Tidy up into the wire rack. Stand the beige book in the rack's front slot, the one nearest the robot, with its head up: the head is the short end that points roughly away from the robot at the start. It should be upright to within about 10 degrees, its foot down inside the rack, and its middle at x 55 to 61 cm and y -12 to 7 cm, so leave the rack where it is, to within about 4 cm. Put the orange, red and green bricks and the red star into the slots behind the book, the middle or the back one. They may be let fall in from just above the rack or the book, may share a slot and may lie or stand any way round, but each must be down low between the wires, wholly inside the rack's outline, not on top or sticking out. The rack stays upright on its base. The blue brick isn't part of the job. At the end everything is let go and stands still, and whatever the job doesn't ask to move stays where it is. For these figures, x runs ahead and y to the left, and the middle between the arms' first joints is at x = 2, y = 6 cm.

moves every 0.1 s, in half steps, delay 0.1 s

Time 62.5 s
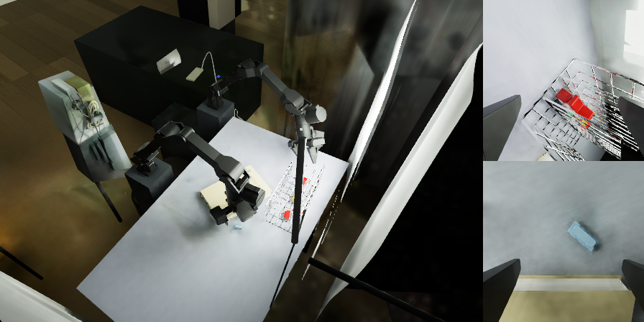C550 R496747396505600491417499445086 L567735452516570431535430437086

R496520506
R494516512500498500500
R492508511
R494500507
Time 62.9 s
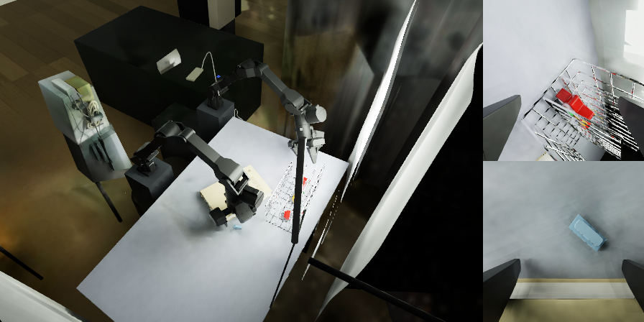C550 R495751397505599491417499444086 L567735452516570431535430437086

R495498509
R494498510503502501500
R490500511503504501500
R488500512500504500500
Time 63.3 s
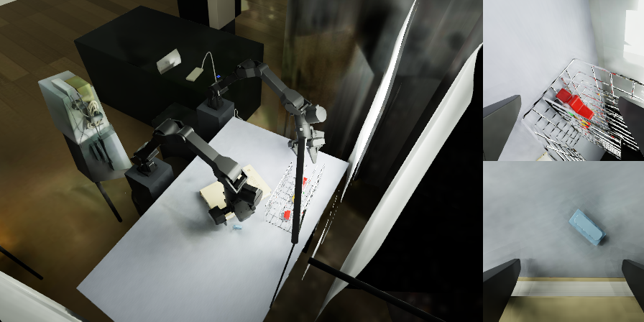C550 R494750398505599491417500445086 L567735452516570431535430437086

R485500516500506500500
R482500517501508502500
R478498519501508502500
R479500521503510501500
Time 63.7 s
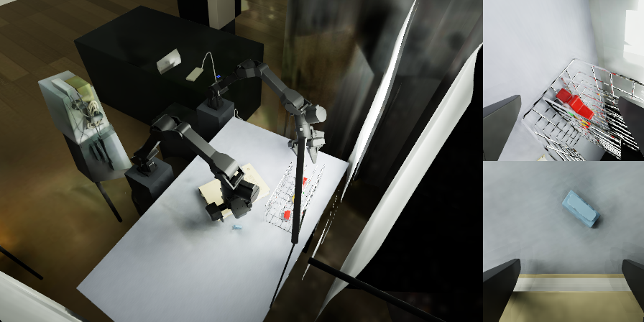C550 R491749401505599490414499449086 L567735452516570431535430437086

R482500522502508499500
R481500520503508501500
R482500522501508502500
R482500522500508500500
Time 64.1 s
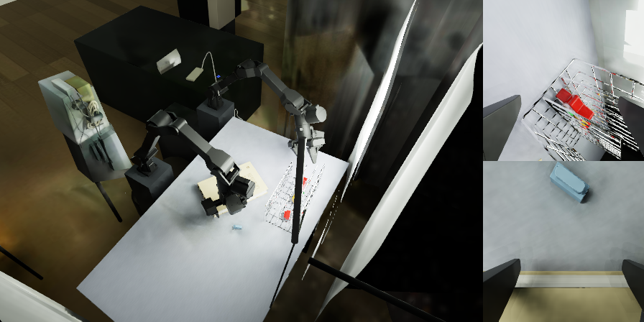C550 R487749405505599490411500454086 L567735452516570431535430437086

R482498522500510500500
R482500522502508499500
R482500522503508501500
R482500522501508502500
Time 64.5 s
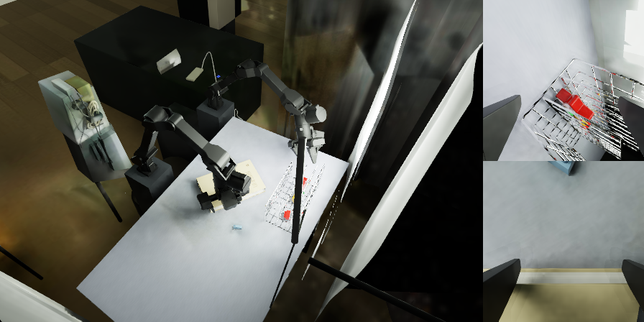C550 R483748409504599490409499459086 L567735452516570431535430437086

R484500523501508502500
R484500523502510499500
R482500524503508501500
R484498523501508502500
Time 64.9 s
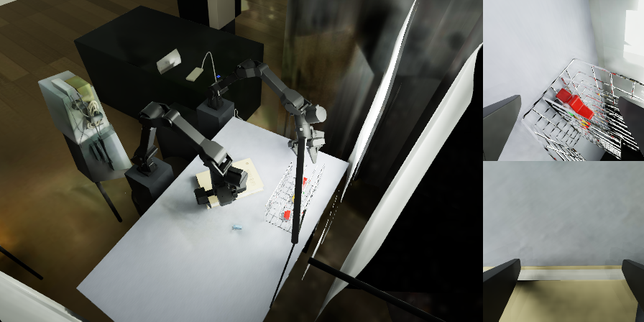C550 R480747413503599490406499465086 L567735452516570431535430437086

R486498522500508500500
R486500522500508500500
R490500516
R493498514500506500500
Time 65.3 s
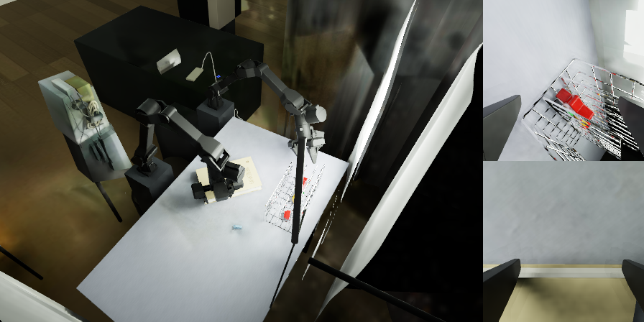C550 R478747417502599489405499470086 L567735452516570431535430437086

R492498515502506499500
R492498515502506499500
R495498509
R495494504
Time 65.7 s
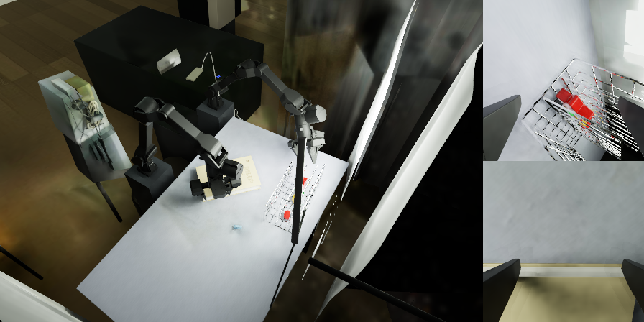C550 R476746420502599490404499473086 L567735452516570431535430437086

R496488502501504502500
R498472492501504502460
R505456482500502500460
R505470487499500498460
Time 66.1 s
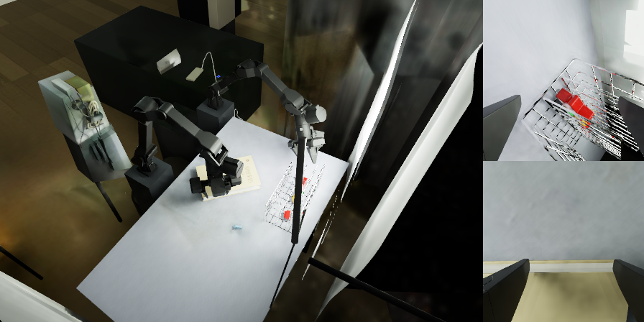C550 R476743419501600490403499476060 L567735452516570431535430437086

R502488495499500498460
R498500501500500500479
R500500500500500500492
R500500500500500500506
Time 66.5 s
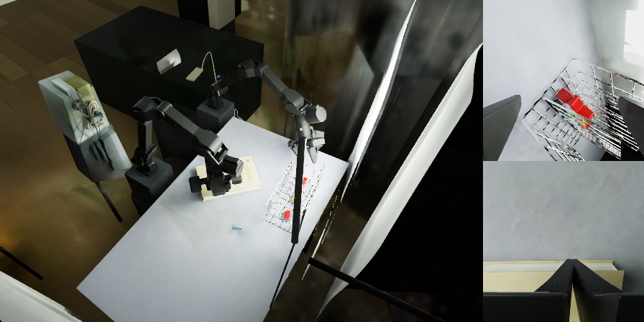C550 R476740418502600490403499475000 L567735452516570431535430437086

R500498500500500500505
R500500500500500500505
R502500499500500500505
R504498500503500501505
R519498502507498501505
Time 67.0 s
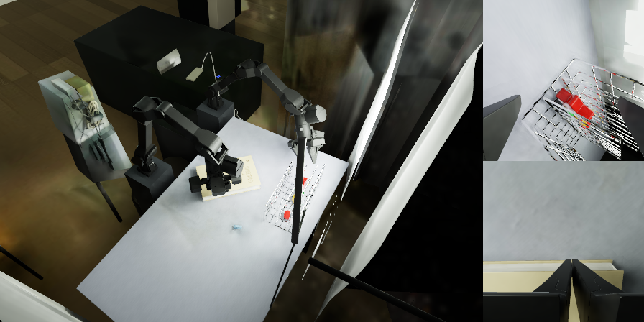C550 R476740418502600490403499475001 L567735452516570431535430437086

R538498506513496500505
R553496508520496500505
R561498511526496499505
R566498513529496500505
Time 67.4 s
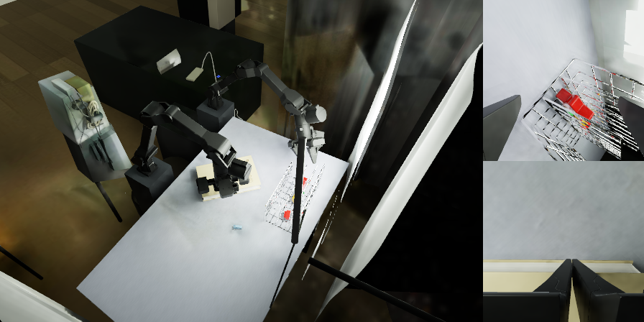C550 R484740419502600501403502474001 L567735452516570431535430437086

R567502515529496500505
R560504516529498500505
R552506517527498501505
R543506515522498500505
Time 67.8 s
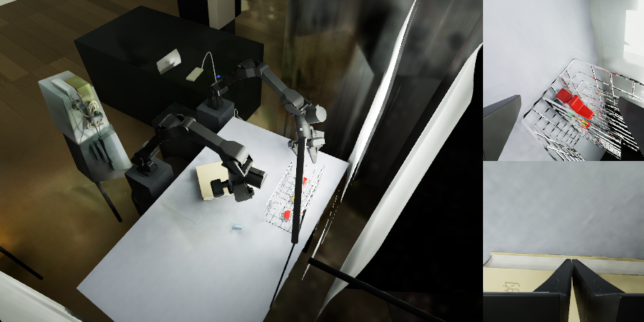C550 R497741422502598520404507473001 L567735452516570431535430437086

R533506513518498500505
R519504508511500499505
R508502503504500498505
R502500499502500499505
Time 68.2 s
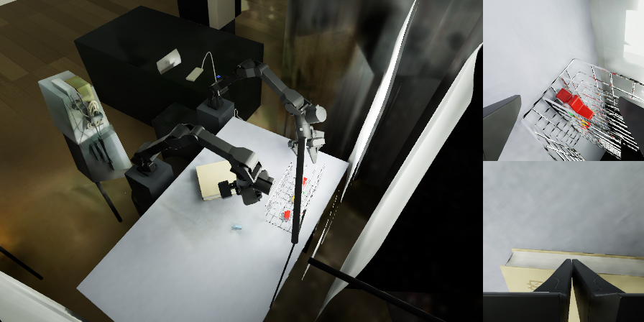C550 R503742424501595531404510474001 L567735452516570431535430437086

R500500500500500500505
R500500500500500500505
R500500500500500500505
R500500500500500500505
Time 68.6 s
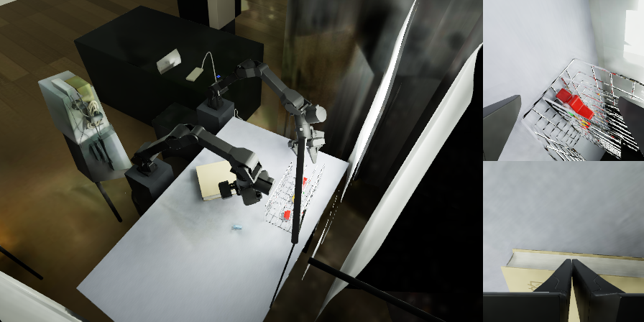C550 R503742424502595531404510474001 L567735452516570431535430437086

R500500500500500500505
R500500500500500500505 L489486496503506496500
R500500500500500500505 L460454490509518487500
R500500500500500500505 L424418485517532474500
R500500500500500500505 L403398491520542468500
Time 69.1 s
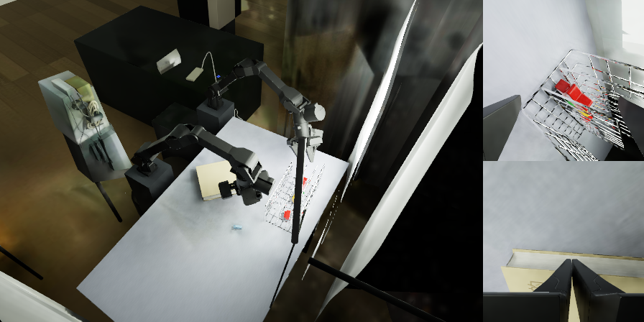C550 R503742424502595531404510474001 L562730451515573433526432432086

R500500500500500500505 L405406501521540470500
R500498500500500500505 L432436506515528480500
R500500500500500500505 L471474505507512492500
R500500500500500500505 L496496502
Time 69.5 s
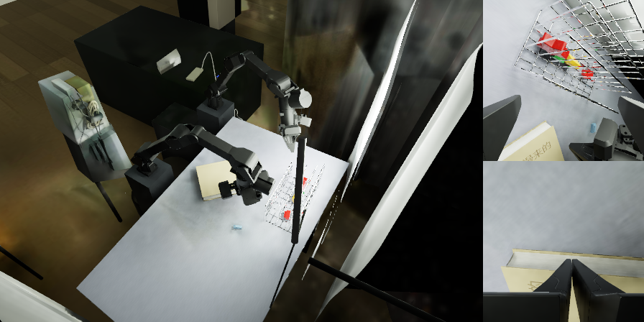C550 R503742424502595531404510474001 L546713451512577438497438422086

R500500500500500500505
R500500500500500500505
R500500500500500500505
R500500500500500500505
R500500500500500500505
R500500500500500500505
R500500500500500500505
R500500500500500500505
R500500500500500500505
R500500500500500500505 L494504501502502499500
R500500500500500500505 L480512500504510494500
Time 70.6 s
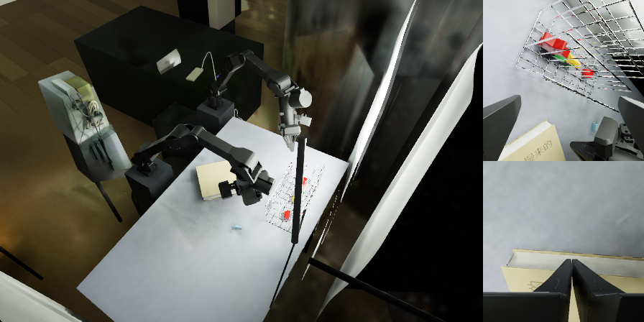C550 R503742424502595531404510474001 L546713451511578438496438421086

R500500500500500500505 L460522499509520487500
R500500500500500500505 L439528502515530480500
R500500500500500500505 L423538505517538474500
R500500500500500500505 L411546513519546471500
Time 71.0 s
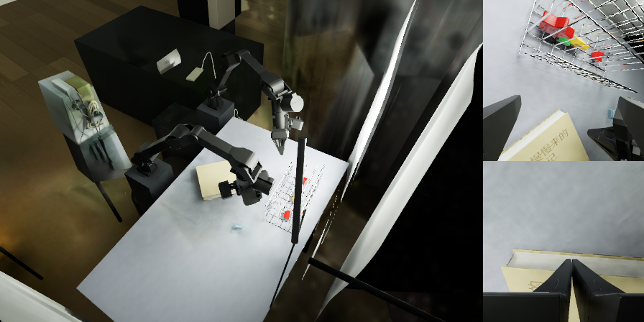C550 R503742424502595531404510474001 L537718451509581442478445419086

R500500500500500500505 L402552522522552467500
R500500500500500500505 L400554532524556467500
R500500500500500500505 L399556539523560465500
R500500500500500500505 L403558548522560467500
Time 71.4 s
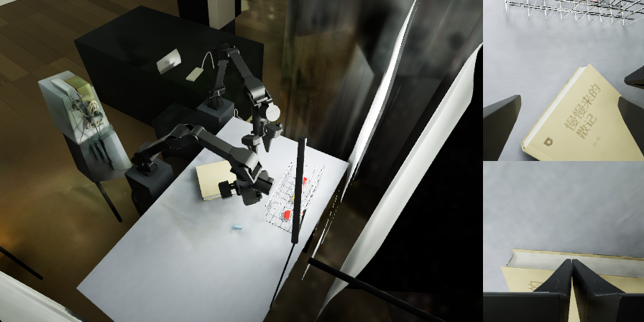C550 R503742424502595531404510474001 L517728457507587452439466429086

R500500500500500500505 L410556553520558468500
R500500500500500500505 L420550555519554471500
R500500500500500500505 L433546554517550474500
R500500500500500500505 L447536547514542478500
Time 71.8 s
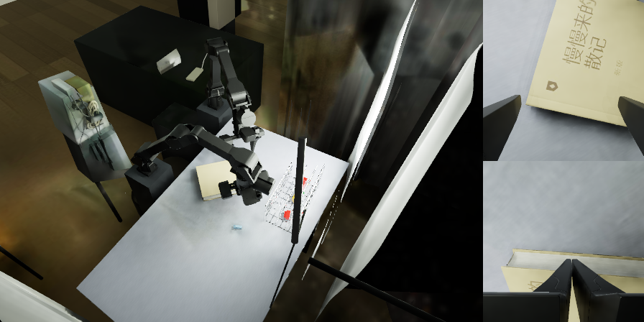C550 R503742424502595531404510474001 L499738468508592461410489457086

R500500500500500500505 L462528538510532484500
R500500500500500500505 L478516524506518490500
R500500500500500500505 L494506510503506496500
R500500500500500500505
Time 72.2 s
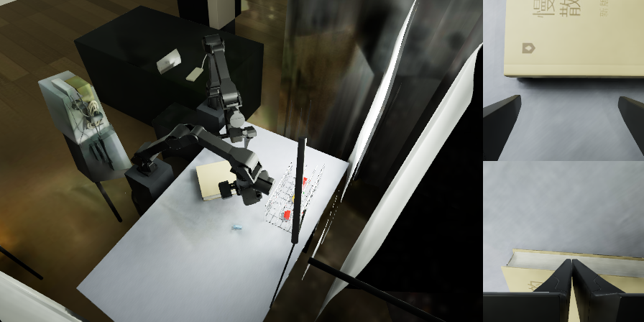C550 R503742424502595531404510474001 L493743474509593465403500475086

R500500500500500500505
R500500500500500500505
R500500500500500500505
R501510502500498500505 L500510496
R501520502500498500505 L500520496
R501524502500500500505 L498528496
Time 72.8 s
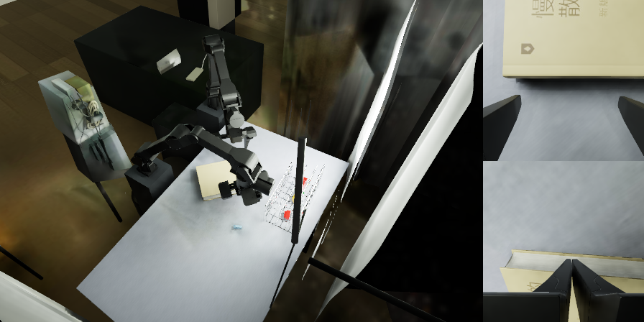C550 R503743424501595531404510474001 L493744474509593465403500475086

R501526502500500500505 L500526496
R499524507500500500505 L500524491
R497522512500500500505 L503522488
R496514515500500500505 L504514485
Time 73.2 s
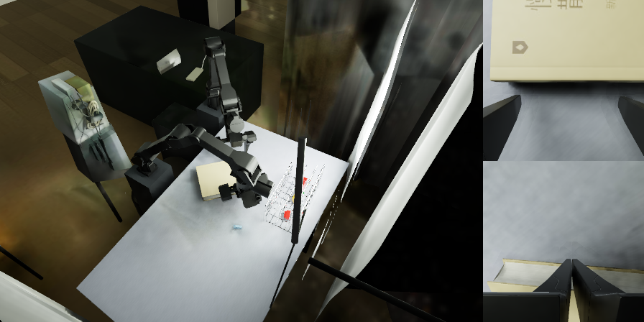C550 R502748425501595531404510473001 L493749473509593465403500475086

R497506517500500500505 L505504482
R494502520503498501505 L504494480496500500500
R495500522506498504505 L504488480492500497500
R496502524506498504505 L505484478490500498500
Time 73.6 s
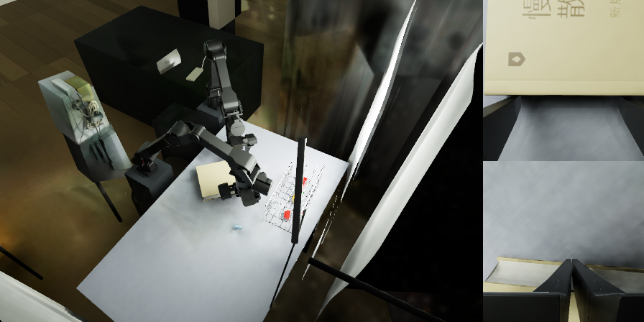C550 R502750427502595530404510473001 L494750470509593465403500475086

R495502527506496504505 L508480474488500497500
R496494524506500504505 L511472477489504496500
R500484520505504502505 L516466482491508495500
R505472520507510501505 L525454484492512493500
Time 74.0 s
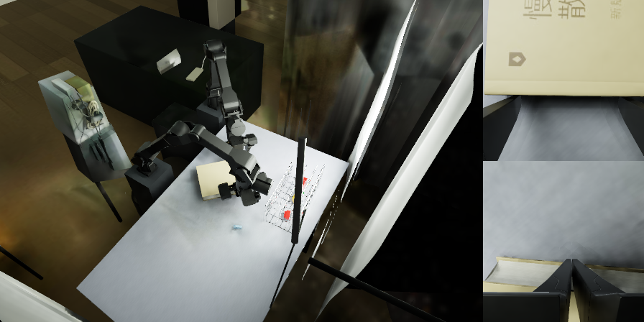C550 R502749427501596529404509474001 L495749470509593465403501476086

R505464520507514501505 L531448485492516493500
R509452520506518499505 L542436487494522492500
R510444522506522499505 L549430486495528489500
R515432522506526495505 L555422485494532483500
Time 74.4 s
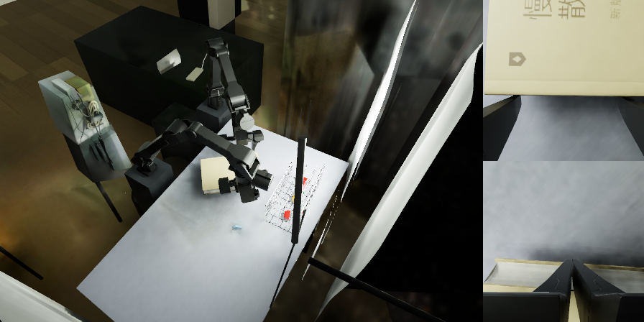C550 R503742427506596529401510486001 L502742470508593464401504489086

R517428521507528492505 L557418484495534480500
R520428519507528486505 L558416477494532478500
R524428518506526484505 L554416474493532477500
R523432516504524480505 L549422472492530473500
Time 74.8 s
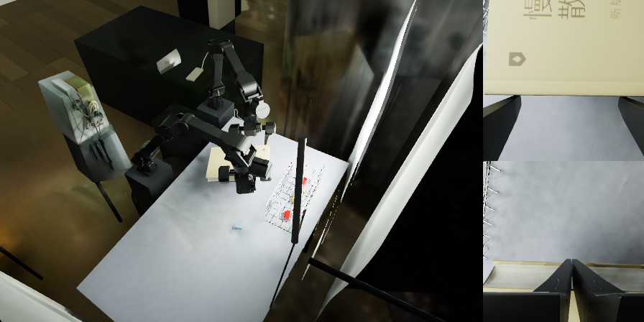C550 R507728426518595526402517508001 L514728469511592462402516510086

R525434515503520479505 L546424471491528471500
R527436514501518473505 L542428467488526470500
R528436513500516471505 L538432464488526470500
R527440510499514470505 L533434462487524468500
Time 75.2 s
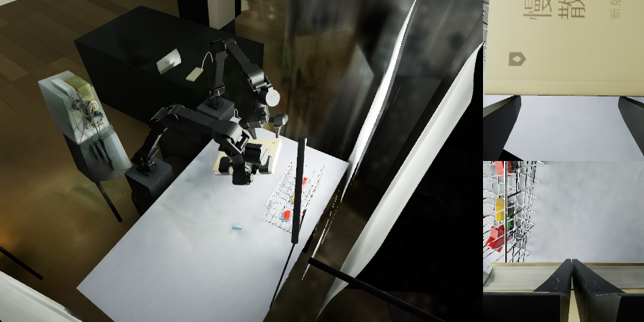C550 R511716424536591519408532524001 L526715465521587456410535526086

R528444509496510469505 L530434461485522467500
R528446507494508468505 L525438459483520468500
R529448506494508468505 L522442458481518469500
R529448504493504466505 L515444457480518467500
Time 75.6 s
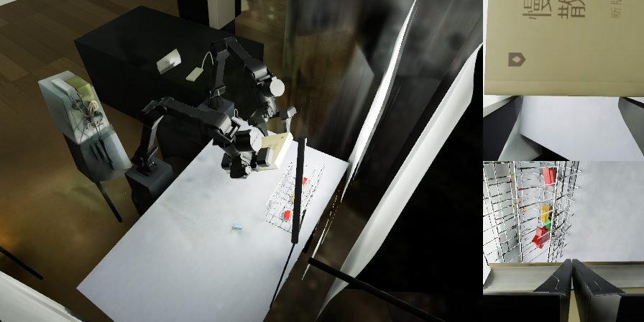C550 R515706421555583507420551531001 L535705460534578447424556533086

R529450502492502464505 L513444458480516467500
R529454502490500465505 L510446455480516467500
R529454502490500465505 L506448457480514467500
R529454500487500464505 L504452456480514467500
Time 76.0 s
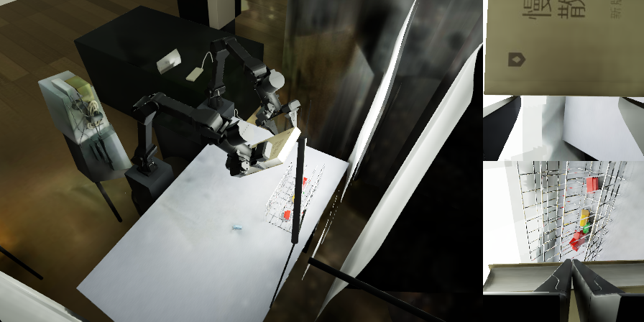C550 R520697416573569496436570530001 L542695454546562437442575530086

R529454500487498464505 L503452454478512468500
R529454500486496465505 L499454456477512466500
R528456498486494465505 L497456455477512466500
R528458498485494463505 L494460454478512468500
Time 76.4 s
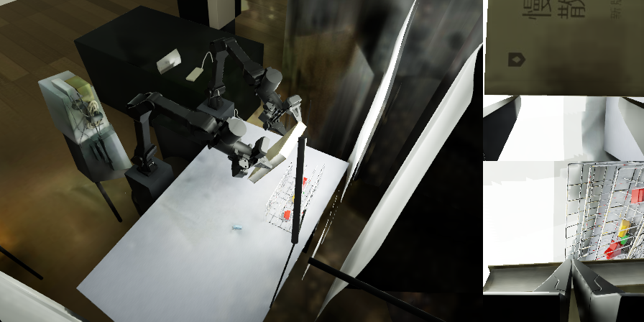C550 R525690411586549486455586524001 L547687448556541428462590522086

R528458498483494464505 L494458454478510468500
R526462499484492466505 L492462455481510469500
R527460501484490466505 L488464455481510469500
R523468502486490471505 L485472459484510475500
